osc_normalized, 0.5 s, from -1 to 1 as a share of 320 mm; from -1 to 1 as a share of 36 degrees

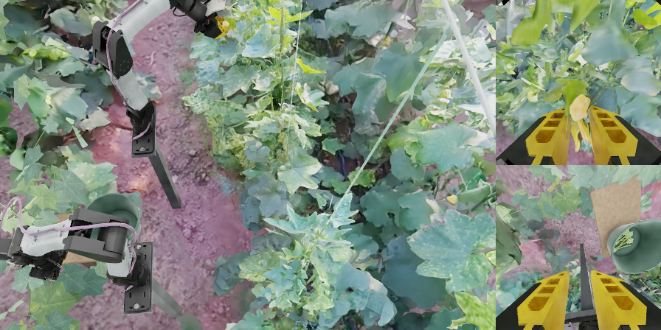R -224 -226 796, -7 1 -100, 26 96 -1, 29. L 309 444 1008, 70 -11 -70, -14 -99 1, 22. Camera 324 -575 2046, 2 45 -89, 100 -8 -2

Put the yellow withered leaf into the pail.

[0.000, 0.000, 0.000, 0.000, 0.000, 0.000, 0.37, -0.057, 0.009, 0.043, 0.004, 0.001, -0.006, 0.65]
